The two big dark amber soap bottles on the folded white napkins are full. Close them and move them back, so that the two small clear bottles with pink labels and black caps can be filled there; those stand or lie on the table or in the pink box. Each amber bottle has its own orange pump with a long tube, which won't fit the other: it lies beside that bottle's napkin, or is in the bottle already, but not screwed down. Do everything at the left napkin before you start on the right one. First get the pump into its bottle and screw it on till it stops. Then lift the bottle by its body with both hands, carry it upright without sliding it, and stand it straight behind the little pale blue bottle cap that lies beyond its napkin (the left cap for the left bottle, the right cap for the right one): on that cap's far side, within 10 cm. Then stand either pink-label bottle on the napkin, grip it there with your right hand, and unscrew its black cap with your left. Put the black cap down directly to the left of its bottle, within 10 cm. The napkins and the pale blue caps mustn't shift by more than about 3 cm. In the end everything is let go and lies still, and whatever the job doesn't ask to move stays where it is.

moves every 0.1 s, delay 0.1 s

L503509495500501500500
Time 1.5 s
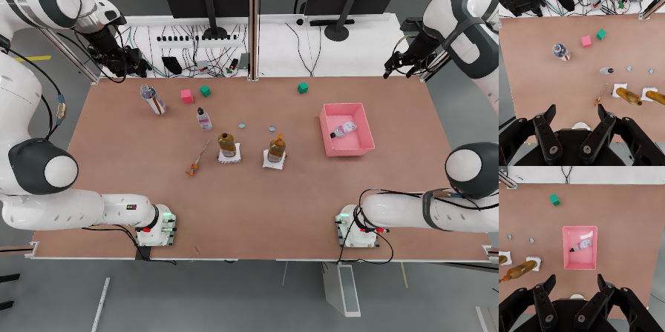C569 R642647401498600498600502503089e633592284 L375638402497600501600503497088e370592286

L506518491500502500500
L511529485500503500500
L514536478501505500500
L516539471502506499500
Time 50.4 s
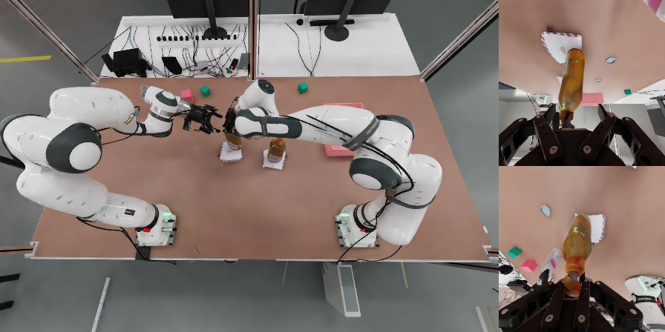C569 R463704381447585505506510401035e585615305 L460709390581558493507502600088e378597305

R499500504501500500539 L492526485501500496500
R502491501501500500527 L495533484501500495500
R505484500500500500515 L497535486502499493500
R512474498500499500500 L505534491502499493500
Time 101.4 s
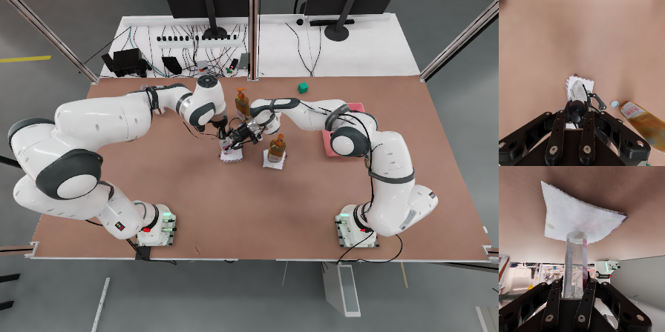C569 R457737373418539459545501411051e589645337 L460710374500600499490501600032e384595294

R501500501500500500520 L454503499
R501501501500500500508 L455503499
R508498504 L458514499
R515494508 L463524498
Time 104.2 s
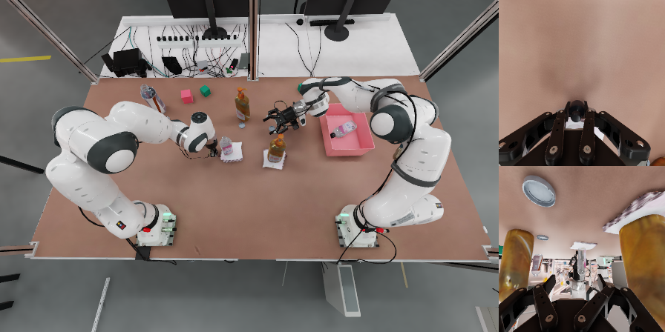C569 R519729397412534468534501406089e620625339 L442758373500600500489500599032e396605311

R552493475500504498500 L502512506
R552493472500505498500 L502511506
R551494470500505499500 L502511506
R550495464500506499500 L501511505
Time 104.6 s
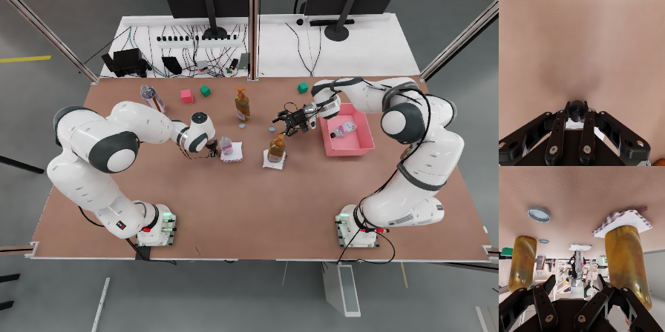C569 R532728393410533472530500405089e625619335 L442758373500600500489500599032e396605312

R549496460500507498500 L501511505
R542497461500507498500 L501510505
R536499456500509498500 L502507503500501500523
R531501452501512498500 L502504502500500500523
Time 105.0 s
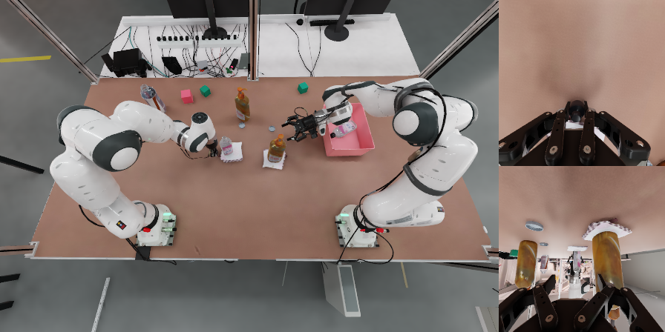C569 R542729386408532478523500403089e629613329 L441761374500600500491500600032e397606313

R522506448501515497500 L502500500500500500523
R516511446500518496500 L501500498500500500517
R503516446500520495500 L500488498500500500505
R493518447500520495500 L499477499
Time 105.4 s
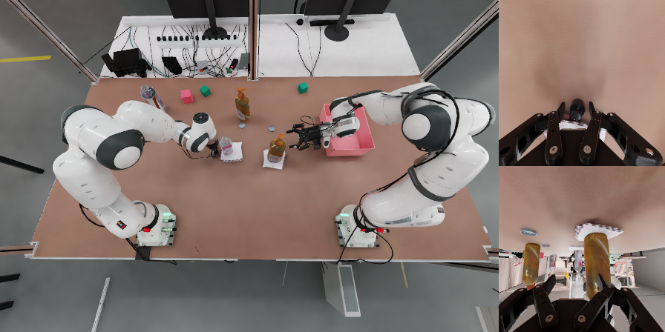C569 R544731376404529496504500400089e629608323 L442762374500600500491500600055e397607314

R493515456500514494500 L498475499
R495513463500509494500 L497461497
R498508474500507495500 L495450495
R500507479500508495500 L494441494
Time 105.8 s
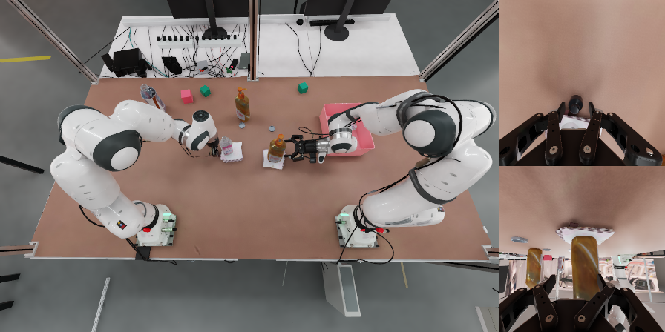C569 R539736367405529510490500401089e626606320 L444756376501600500491500600055e395605311

R503505481500506495500 L493448494
R505504482500503495500 L492447493
R508502484501500495500 L491447492
R509501487501500495500 L490445492
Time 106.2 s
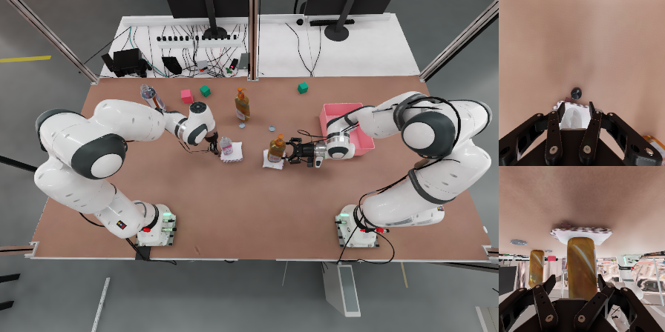C569 R537737365406530514485499401089e624606319 L445743376501600500491500600055e390600304

R510500488501499495500 L490454493
R510500488500499495500 L490451494
R508498488500499496500 L490450494
R505497491 L490446495
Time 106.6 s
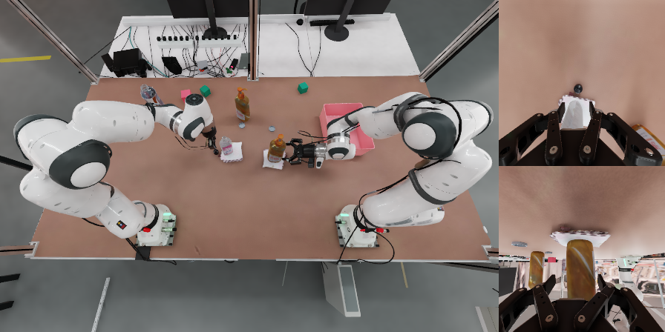C569 R539738363407532514485500401089e624605318 L445731375502600499492501600055e385596298

R502496495 L489454496
R500497498 L489452496
L489451496
R498501502 L489446496
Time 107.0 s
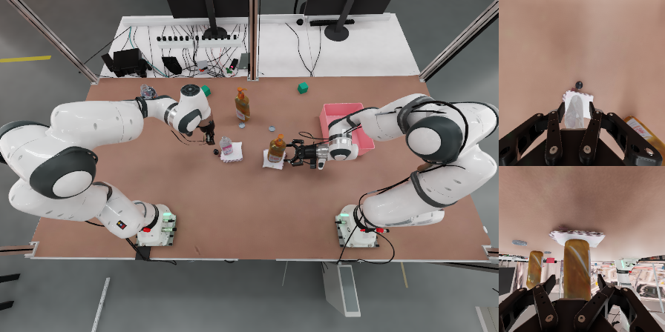C569 R540736362407534514486502401089e624603315 L445719375502600499492501600055e380594292

R499502502 L489455497
R499503502 L493455496502502502510
R499503502 L497454496502504503510
R499503502 L498461495501505503510
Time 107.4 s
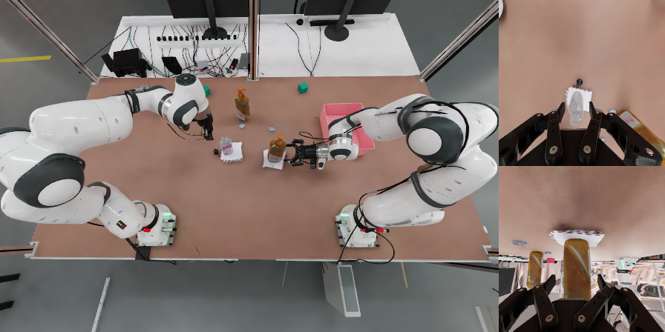C569 R540736362407534514485501401089e624603314 L446707375503600499493501600064e377593288

R499503502 L510464495501511503500
R499503502 L519469494502516503500
R499503502 L530474493502522503500
R499503502 L537478493501525503500
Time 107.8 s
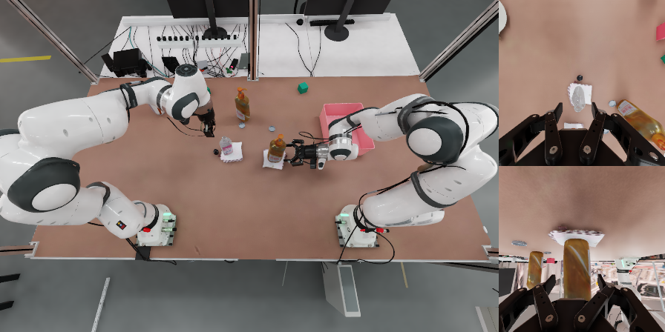C569 R540736362407534514485500401089e624603314 L452698374503600499507500600065e377593287

R499502502 L526486496501518503500
R499502502 L528490499501518504500
R499502501 L531492501500521504500
L523493501500516504500
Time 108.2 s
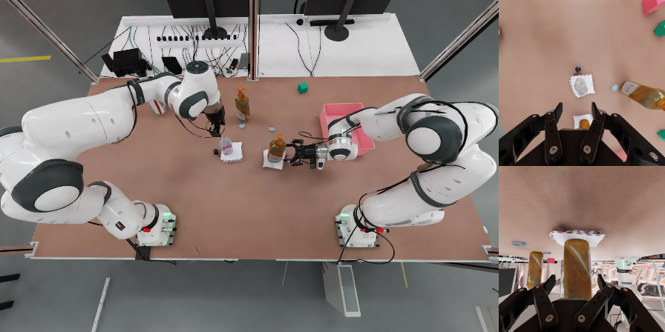C569 R539737362407534514485500401089e624603315 L462694372503600500529500596065e380593288

L528491501501518504500
L532489500501521503500
L536487498501524503500
L540486497501526503500
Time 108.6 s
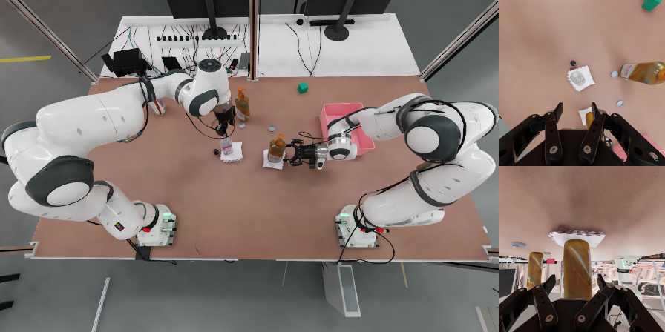C569 R539737362407534514485499401089e624604316 L473692370503600499548499588065e385595292

L540486497501527504500
L540487498501527504500
L539487498502527504500
L538488499502527504500
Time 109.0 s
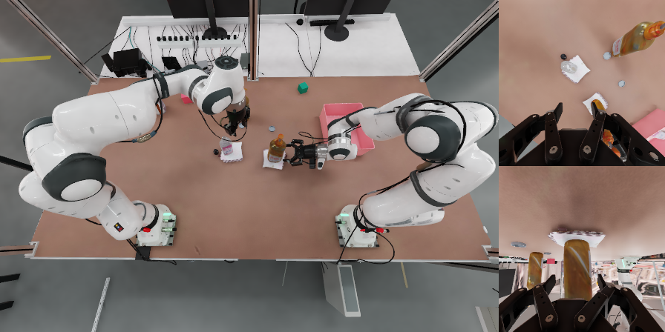C569 R539737362407534514485499401089e624604316 L486688367504600498571499570065e391597296

L536488498503527504500
L535487498503527504500
L534487498503526504500
L534487498503526504500
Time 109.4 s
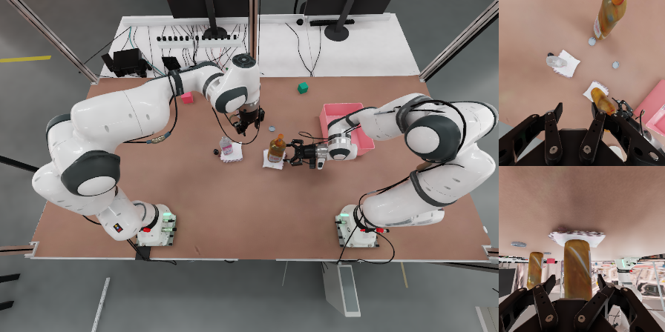C569 R539737362407534514485500401089e624604316 L498685364503600497588498547065e398601300

L534488499503527504500
L533489499504527504500
L532490500504527503500
L530492501504526503500
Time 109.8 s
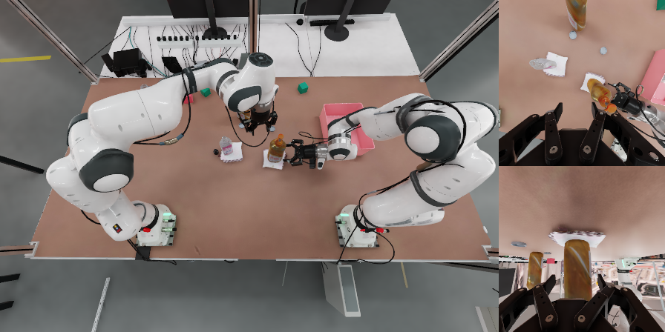C569 R539737362407534514485500401089e624604316 L509683361503600497598498520065e404605303

L527493502504526503500
L525494502504526504500
L523496503504527504500
L522497503504527503500
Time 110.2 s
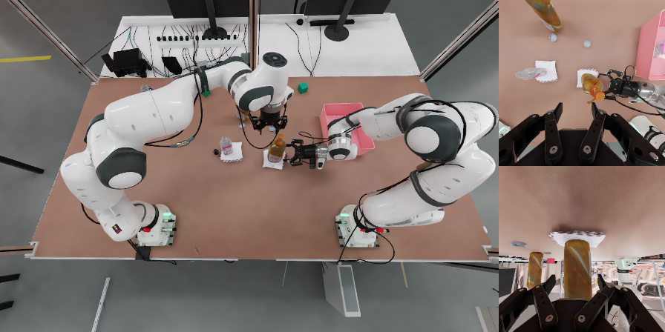C569 R539737362407534514485500401089e624604316 L518682360503600496600497492065e410610306

L521499504504527503500
L518501505504526503500e520521512
L511500505504518503500
L510500505504516503500
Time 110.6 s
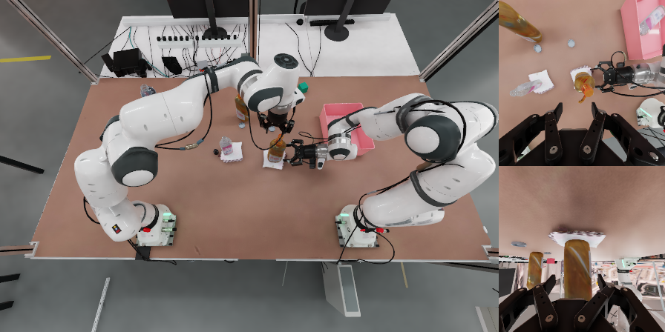C569 R539737362407534514485500401089e624604316 L524683359502600497594497465065e415614309

L507499506504516503500
L505499507504516503500
L505499506504516503500
L506499506504515503500
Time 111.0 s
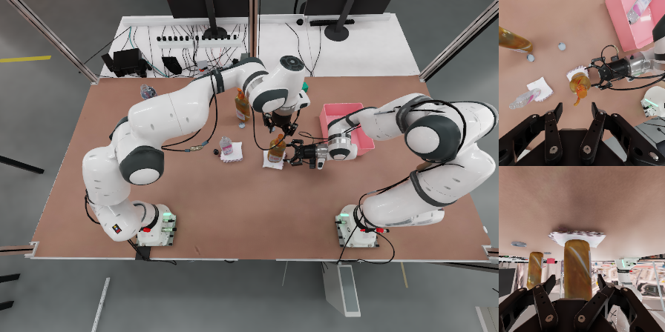C569 R539737362407534514485500401089e624604316 L527684359502600497587496450065e418618311

L506499505504515503500
L505499505504513503500
L503499504504508503500
L500498504504504503500
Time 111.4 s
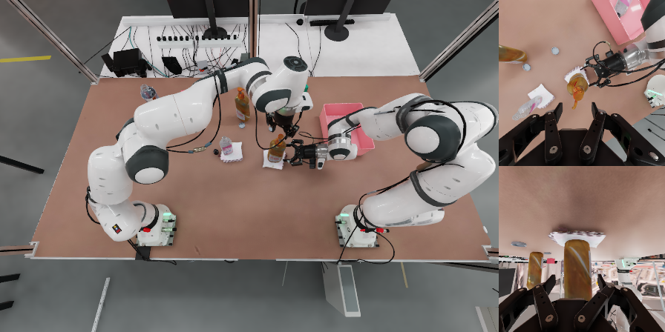C569 R539737362407534514485500401089e624604316 L530685360502600496579496439065e420620312

L498497504504501503500
L497496504504501503500
L497495503504500503500
L497496503504500503500
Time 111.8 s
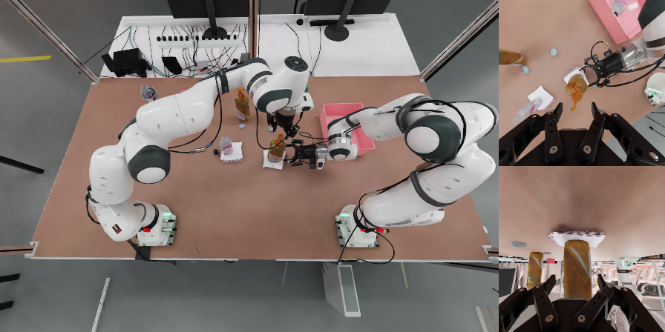C569 R539737362407534514485500401089e624604316 L530685360502600497578496437065e421621312

L498496502503500503500
L499498501502499502500
hold
hold
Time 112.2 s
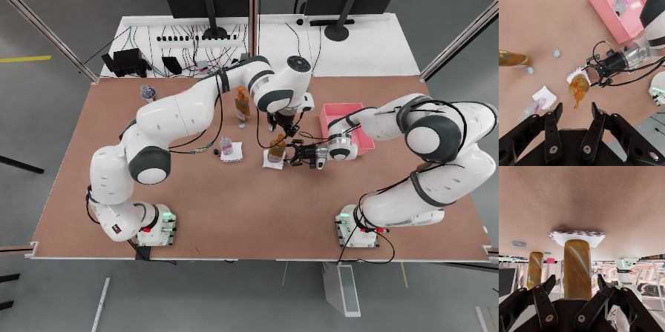C569 R539737362407534514485500401089e624604315 L529683360500600499577500436065e421622312

hold
hold
hold
L502500500501503500500
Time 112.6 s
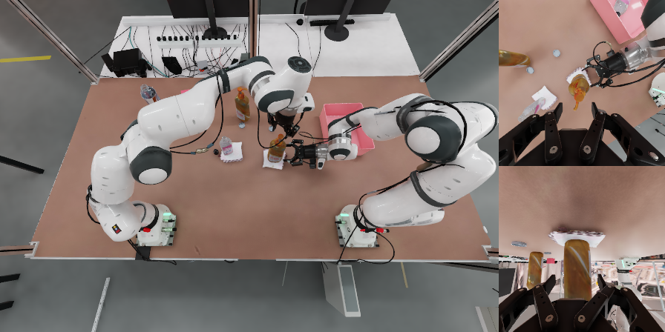C569 R539737362407534514485500401089e624604315 L529684360500600499578500437065e422622312

L504501500501508500500
L504501499500508500500
L503501499500507500500
L502501500500505500500
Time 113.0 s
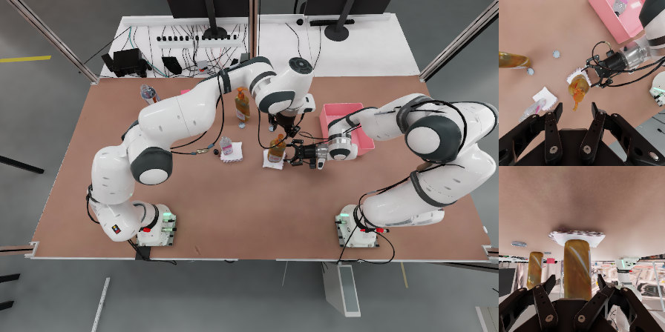C569 R539737362407534514485500401089e624604315 L530684360499600500576501435065e422622312

L501501501500505500500
L500500501499504500500
L500500501499504500500
L500500501499503499500
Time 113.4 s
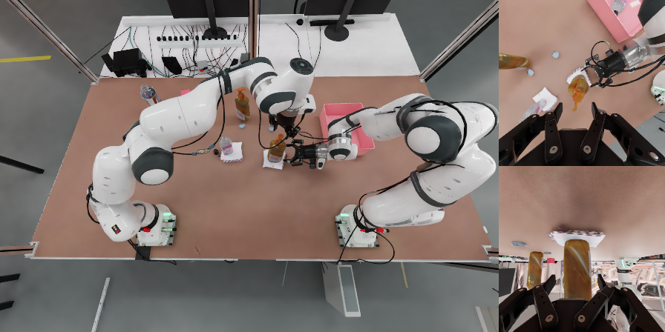C569 R539737362407534514485500401089e624604315 L530684360499600500575501434065e423623312

hold
hold
hold
hold
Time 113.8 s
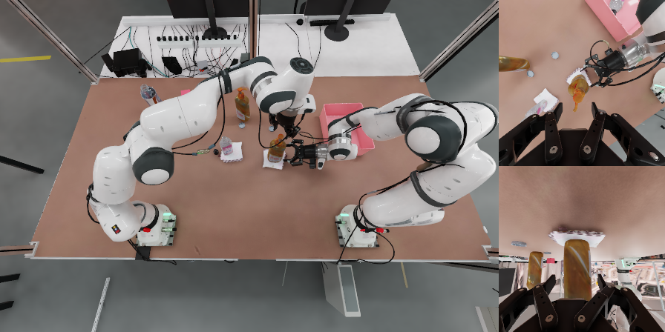C569 R539737362407534514485500401089e624604315 L530684361499600500574501432065e423623312

L501505500
L502511500
R496502502 L502523499
R491504504 L502533499
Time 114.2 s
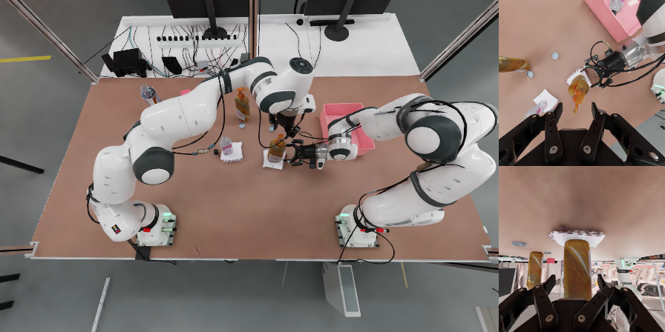C569 R539737362407534514485500401089e624604315 L531686361500600500574500432065e423624312

R491504504 L501529498
R485506505 L499528498
R481508507 L498524498
R479510508 L497521498
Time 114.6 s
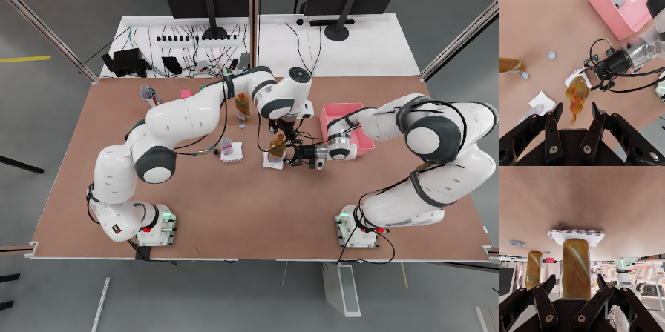C569 R538736361407533513487501401089e623604315 L532695361500600499573500432065e423624313

R482512509 L497515497
R483515509 L497513497
R484516510499503499500 L497511498
R484516510499503499500 L497511498
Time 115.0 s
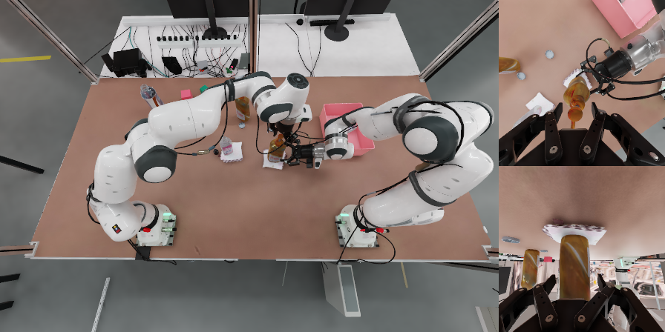C569 R534736362406533512488501401089e622604316 L532700361500600499573499432065e423625314

R484516510499503499500 L497511498
R484516509 L497511499
R484517509 L497511499
R485516509 L497509499
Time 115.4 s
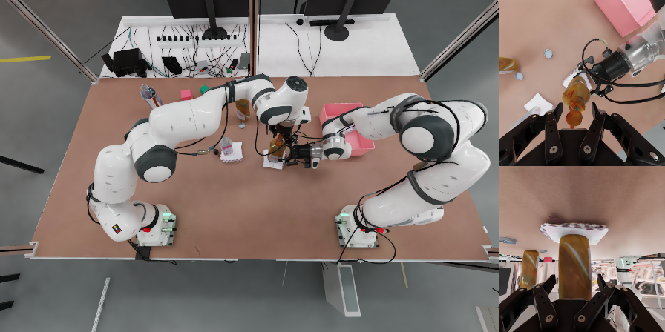C569 R532737362406532512487500401089e621606318 L532702361500600499573499432065e423625314

R487515508 L497507499
R489514508 L497504499
R491513507 L497503499
R492513507 L498502499
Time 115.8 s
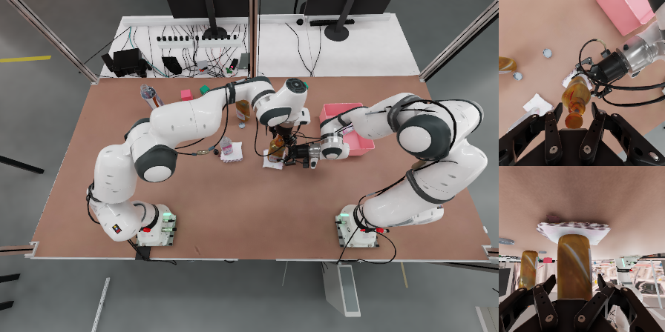C569 R530738363406532512487499401089e620606319 L532704361500600499573499431065e422625314

R493513507 L498501499
R493513507501502498460 L497501499501499501460
R493511505501502499460 L497500499501499501460
R494508504500501500460 L497499500501499500460
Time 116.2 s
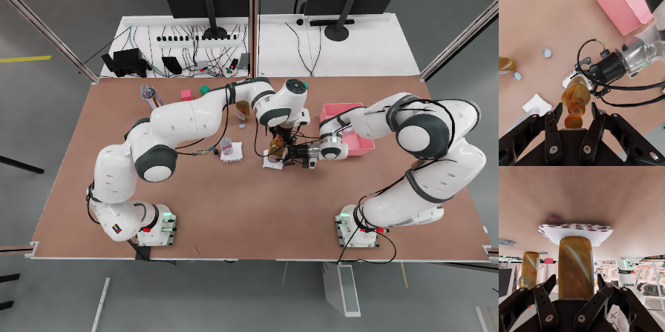C569 R529740364407533514486500401072e620607320 L531705361500600499573499431049e422625314

R497505503500501500460 L498498500501499500460
R499504502499501500460 L500498498500499500462
R499504502500500500460 L500498497500499500462
R499504502499500500460 L500497497500499500462
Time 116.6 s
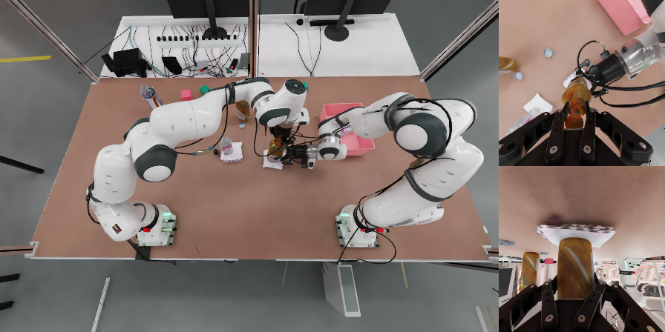C569 R529740364407533514485501401070e620608321 L531705361500600499573500432038e422624314

R499504502 L500497497
R499504502 L500498498
R499504502 L500498498
R499504502 L500500498
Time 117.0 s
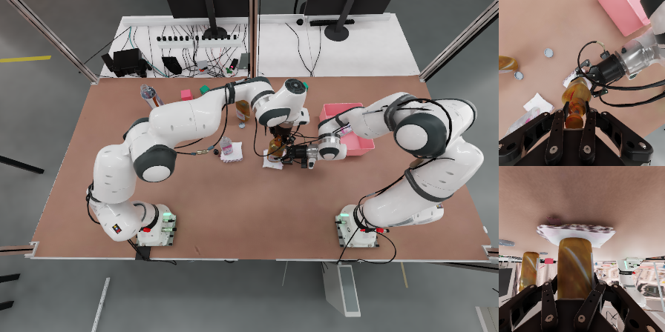C569 R529740364407533514486501401070e620608321 L531704361500600500574500432038e422624314

R499504502 L500501498
R499504502 L500501498
R499504502 L501501498
R500504502 L501501498
R500504502
R500504502
R500504502
R500504502
R500504502
R500504502
R500504502
R500504502
R500504502
R500504502 L501501499
R500504503 L501503499
R500504503 L501505499
R500504503 L501506499500511500490
R500504503 L501508500500522500490
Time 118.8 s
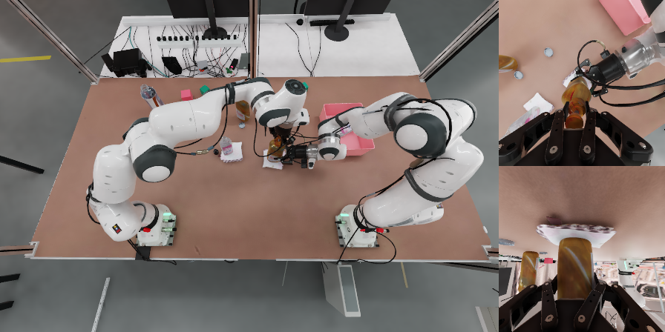C569 R528740364407533514486502401070e620608321 L531705361499600499573500432038e422624314

R500504503 L501509500500532500490
R500504503 L501510501500537500490
R500504503 L501511501500546500490
R500504503 L501514501499554500490
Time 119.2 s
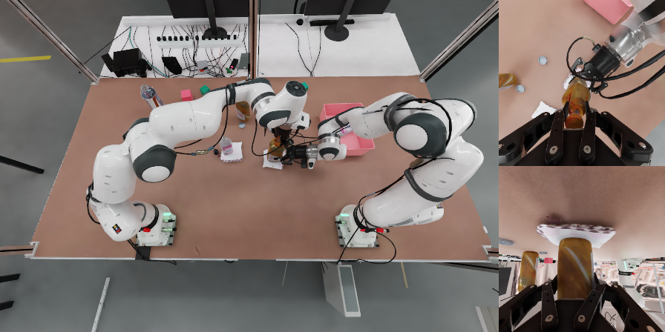C569 R528740364407533514486502401070e620608321 L531705360499600501547501412038e422624314

R500504503 L501515501499559500490
R500504503 L501516502498561500490
R500504503 L501517502498562500490
R500504503 L501518503498562500490
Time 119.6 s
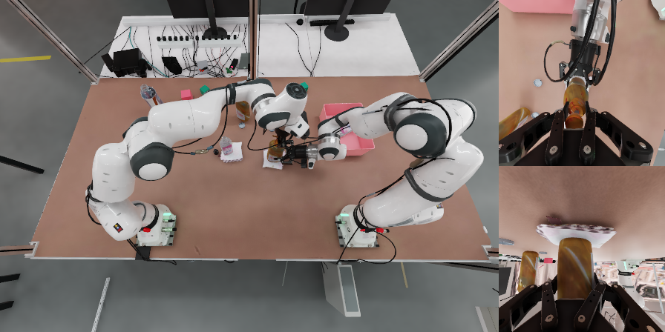C569 R528740364407533514486503401070e620608321 L531705360499600502489501401038e420623315

R500504503 L501519503498555500490
R501504503 L501520504498549500490
R501504503 L500500500500500500490
R501503503 L500500500500500500490
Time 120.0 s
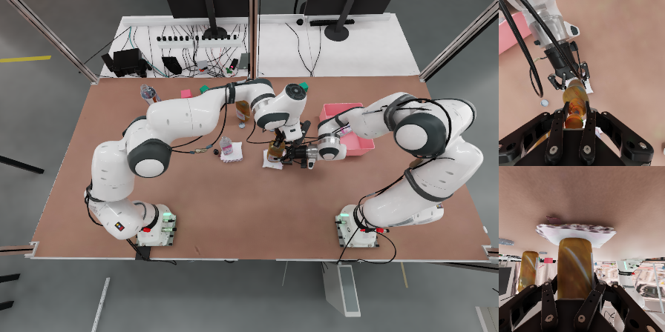C569 R528740364407533514486502401070e620608321 L531705360500600501450501413038e419623317

R501503503 L500500500500496500490
R501503503
R501503503
R501503503
